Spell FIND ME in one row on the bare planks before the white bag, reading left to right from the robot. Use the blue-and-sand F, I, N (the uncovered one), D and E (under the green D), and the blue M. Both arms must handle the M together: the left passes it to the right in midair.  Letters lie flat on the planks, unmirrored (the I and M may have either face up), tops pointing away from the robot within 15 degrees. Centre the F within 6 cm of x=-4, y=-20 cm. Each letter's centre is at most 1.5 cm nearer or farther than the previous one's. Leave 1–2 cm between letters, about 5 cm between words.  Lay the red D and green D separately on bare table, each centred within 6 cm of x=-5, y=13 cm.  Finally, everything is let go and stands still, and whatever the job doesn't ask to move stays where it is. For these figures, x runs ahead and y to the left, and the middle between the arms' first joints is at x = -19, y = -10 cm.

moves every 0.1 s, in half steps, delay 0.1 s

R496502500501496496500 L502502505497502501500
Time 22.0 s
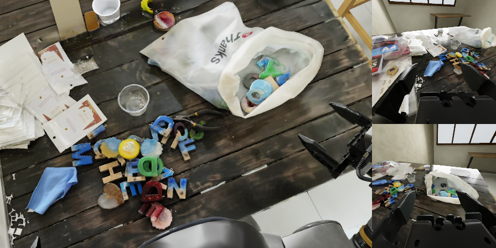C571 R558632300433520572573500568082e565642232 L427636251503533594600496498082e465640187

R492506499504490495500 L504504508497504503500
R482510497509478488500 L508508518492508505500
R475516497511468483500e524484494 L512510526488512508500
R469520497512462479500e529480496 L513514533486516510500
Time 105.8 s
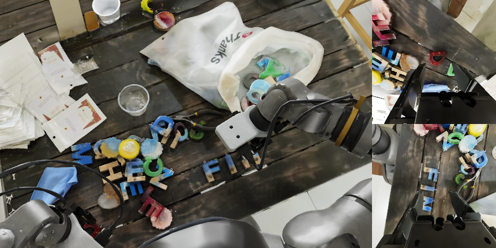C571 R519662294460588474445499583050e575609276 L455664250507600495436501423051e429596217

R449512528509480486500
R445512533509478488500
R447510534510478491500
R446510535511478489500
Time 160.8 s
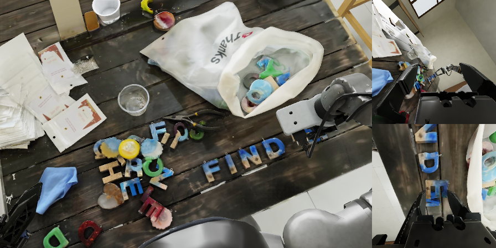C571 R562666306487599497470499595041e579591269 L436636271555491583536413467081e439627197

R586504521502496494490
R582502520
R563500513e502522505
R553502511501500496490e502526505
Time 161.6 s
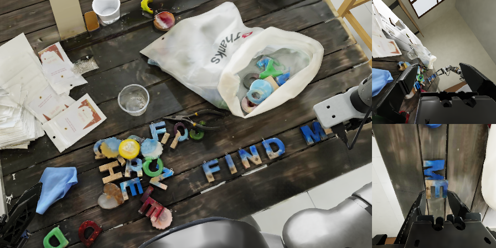C571 R580669311489599496465499594041e578599272 L436636271555491583536413467081e439627197

R537500505502504494490
R528496504503504497490
R522500504
R519502505
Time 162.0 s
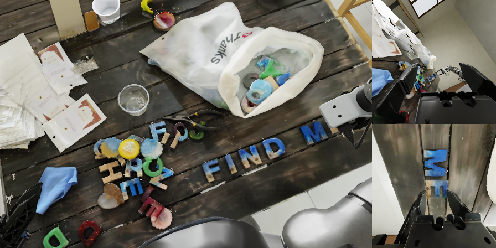C571 R583670311490599497464500593041e577602274 L436636271555491583536413467081e439627197

R522502504501504496490
R522500504501506496490
R523502502501506496490
R520500503501506496490
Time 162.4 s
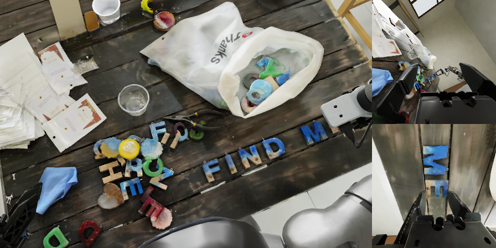C571 R585671312490599496464500593041e577604275 L436636271555491583536413467081e439627197

R518496503
R516494502
R513494500
R513494500
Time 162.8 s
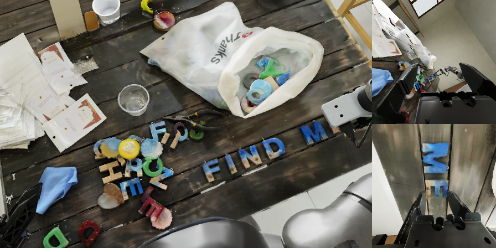C571 R585672312490599496464500593041e576606275 L436636271555491583536413467081e439627197

R513494500
R516494502503504497490
R517494500503504497490
R516494502501504496490
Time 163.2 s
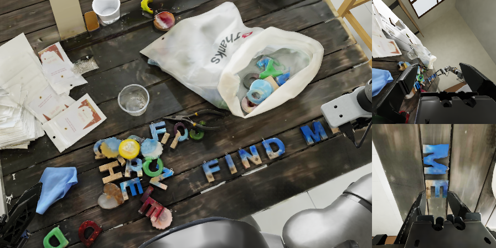C571 R585672312490599496464500593041e576606275 L436636271555491583536413467081e439627197

R515494501
R516494502501504496490
R515494501503504497490
R515494501503504497490
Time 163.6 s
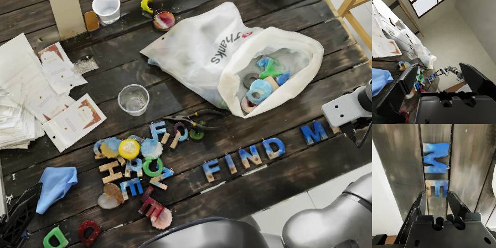C571 R585672312490599496464500593041e576606275 L436636271555491583536413467082e439627197

R513494500501504496490
R517494500502506494490
R517494500502506494490
R517494500501504496490
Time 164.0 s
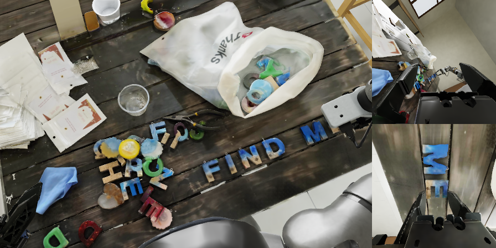C571 R585672312489599497464499593041e576606275 L436636271555491583536413467082e439627197

R518496498500504496490
R517494500500504494490
R515494501501504496490
R515496501
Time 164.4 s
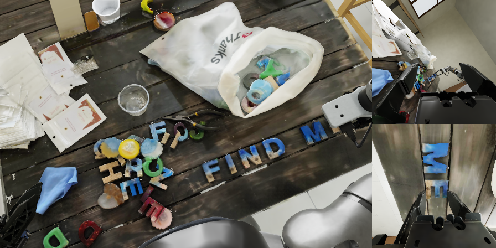C571 R585672312489599496464500593041e576606275 L436636271555491583536413467082e439627197

R517494500501504496490
R515496499
R513496499501504496490
R515494499501504496490
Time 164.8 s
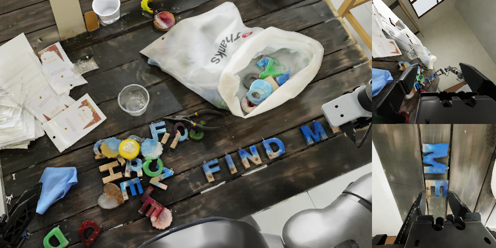C571 R585672312489599496464500593041e576606275 L436636271555491583536413467082e439627197

R513496499501504496490
R517496500502504494490
R517496500502504494490
R520494499500504494490
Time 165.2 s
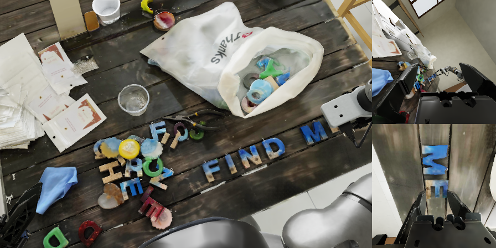C571 R584672312488599497464499593041e576606275 L436636271555491583536413467082e439627197

R520494499500506494490
R520494499500506494490
R517496500500504496490
R517494500502504494490
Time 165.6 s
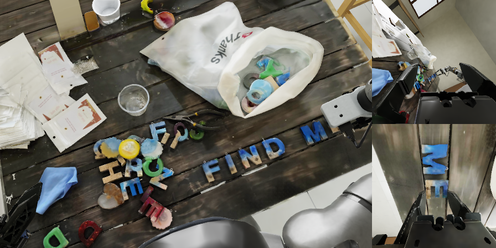C571 R585672312489599496464499593041e576606275 L436636271555491583536413467082e439627197

R522496499504504495490
R522500498502506494490
R525504496500506494490
R525504496501506492490
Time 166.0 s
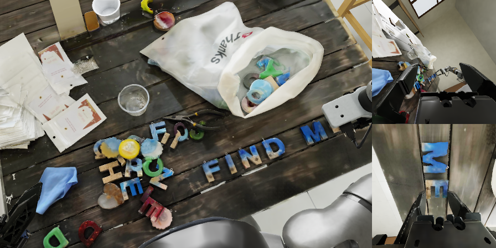C571 R585672312489599497465499594041e576606275 L436636271555491583536413467082e439627197

R525504496501504492490
R525504496501506492490
R526502495501506492490
R523502496500504494490
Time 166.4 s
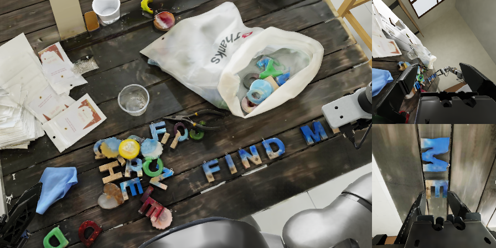C571 R586673312490599498466498594041e576607275 L436636271555491583536413467082e439627197

R521502495500504494490
R523498496500504494490
R520496497500504494490
R521496495500504494490
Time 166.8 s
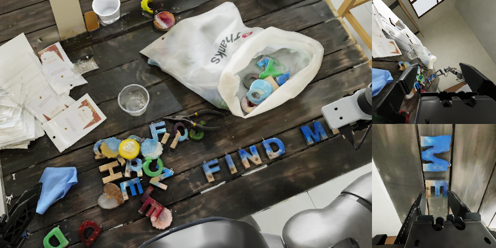C571 R586674312490600498466498594041e576608275 L436636271555491583536413467082e439627197

R518496496500504494490
R518496496500504494490
R521496495498504493490
R522496498500504494490
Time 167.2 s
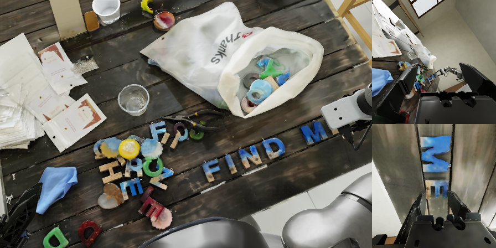C571 R586674312490599498466498594041e576608275 L436636271555491583536413467082e439627197

R522494498500504494490
R518496496500502494490
R516496497500502494490
R518496496500504494490
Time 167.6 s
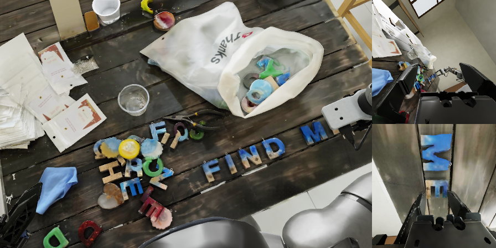C571 R587675312490600498466498594041e576608275 L436636271555491583536413467082e439627197

R520494497500504494490
R520492499500504494490
R520494499500504494490
R520494499500504494490
R520494499502504494490
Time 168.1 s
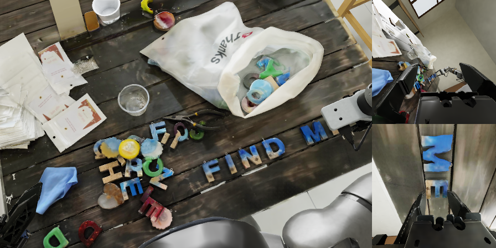C571 R587675312491600498466499594041e576608275 L436636271555491583536413467082e439627197

R517494500502504494490
R518494498500504494490
R520494497500504494490
R522494499500504494490
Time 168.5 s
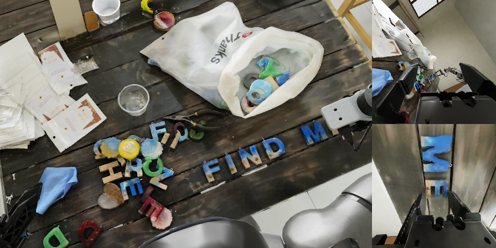C571 R586675312490600498466498594041e576607275 L436636271555491583536413467082e439627197

R520494499500502494490
R522494499500504494490
R518494498
R517492500502504494490
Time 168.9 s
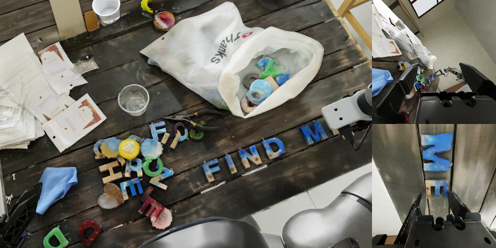C571 R587675312491600498466499594041e576608275 L436636271555491583536413467082e439627197

R515494499
R517494500
R520494499500504494490
R520494499500504494490
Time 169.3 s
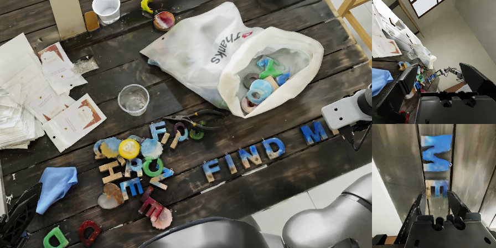C571 R587674312491600498466498594041e576607275 L436636271555491583536413467082e439627197

R518496498
R518496498
R518496498500502496514
R518496498500502496511
R520494499500504494508
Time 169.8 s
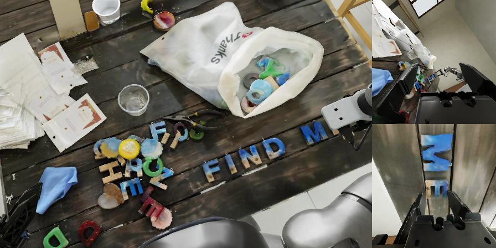C571 R587675312491600498466499594046e576608275 L436636271555491583536413467082e439627197

R517492500502504494500
R515494499501504496500
R517494500502504494500
R517484500502504494500
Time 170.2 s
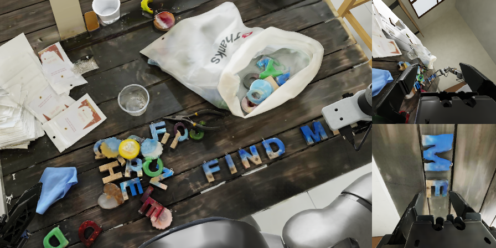C571 R587675312491600498466499594051e576607275 L436636271555491583536413467082e439627197

R516472497500504496500
R516446497499504497500
R512428496498506499500
R495414496498510510532
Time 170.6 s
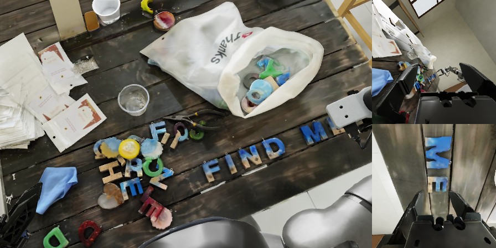C571 R588669312492600497466500594051e577603274 L436636271555491583536413467082e439627197

R484412492494512515532
R476422491495512519519
R472430490496512518500
R478452492498510512500
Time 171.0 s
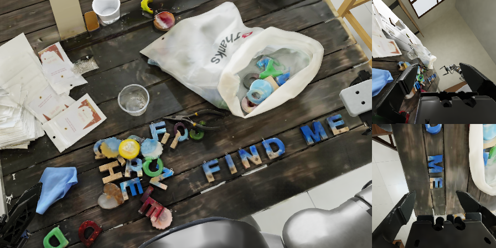C571 R584654310483598495470500595081e579596271 L436636271555491583536413467082e439627197

R482468496499508508500
R494484498500506504500
R502490501
R507494503
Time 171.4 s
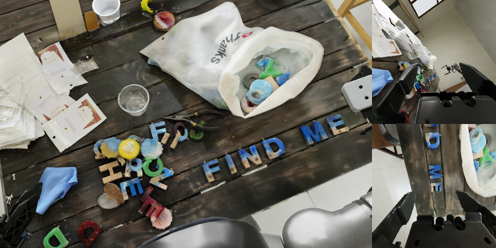C571 R581650309478597493472500596081e579593269 L436636271555491583536413467082e439627197

R507494503
R509494503
R510494502
R510494502
R509494503
R510494502
R510494502
R509494503
R509494503
R509494503
R507494503
R507494503
R507494503
R509494503
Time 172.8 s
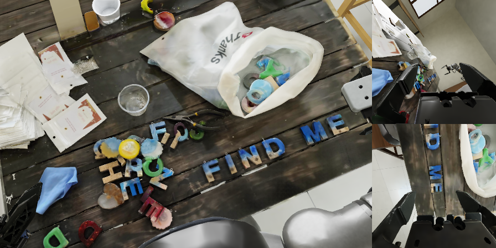C571 R581649309477597493472500596081e579593268 L436636271555491583536413467082e439627197

R509494503
R507496503
R507496503
R507496503
R507496503
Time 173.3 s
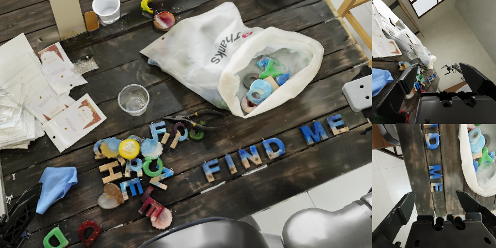C571 R581649309477597494473500596081e579592268 L436636271555491583536413467082e439627197

R506496502
R504498501
R504498501
R504498501
R506496500
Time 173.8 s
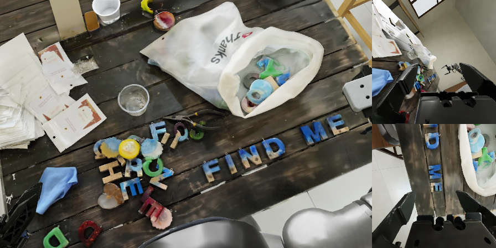C571 R581649309477597494473500596081e579592268 L436636271555491583536413467082e439627197

R506496500
R506496500
R506498502
R506498502
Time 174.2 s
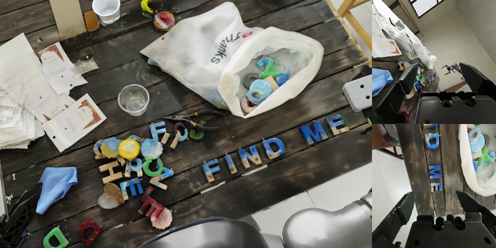C571 R581649309477597494473500596081e579592268 L436636271555491583536413467082e439627197

R506498502
R506498502
R506498502
R506498502
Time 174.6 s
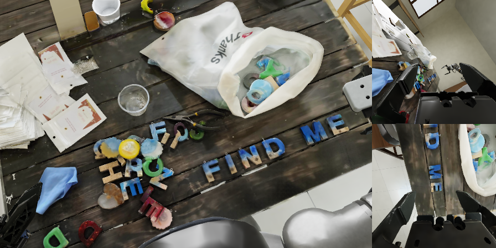C571 R581649309477597494473500596081e579592268 L436636271555491583536413467082e439627197

done
